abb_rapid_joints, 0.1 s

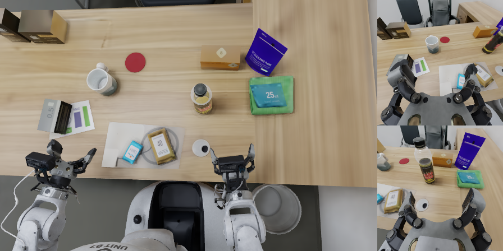R joints -129 -67 94 -135 -73 6 15, 352 -255 190, 95 11 -30, 12 -99 1, 120. L joints 128 -78 -94 -136 78 -4 -15, 351 244 219, 95 -16 -28, -17 -99 -1, 120. Camera 305 -200 936, 14 10 -98, 1 -99 -10
T_ROB_R: MoveAbsJ [-128.7,-67.4,94.2,-135.1,-73.0,6.1,14.9], vmax, fine, tool0;
T_ROB_R: g_MoveTo 120.2;
T_ROB_L: MoveAbsJ [127.7,-77.7,-93.6,-135.6,78.0,-4.1,-15.0], vmax, fine, tool0;
T_ROB_L: g_MoveTo 120.2;

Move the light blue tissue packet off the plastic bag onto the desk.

T_ROB_L: MoveAbsJ [127.1,-77.3,-92.6,-136.2,78.7,-3.9,-19.3], vmax, fine, tool0;
T_ROB_L: g_MoveTo 85.0;
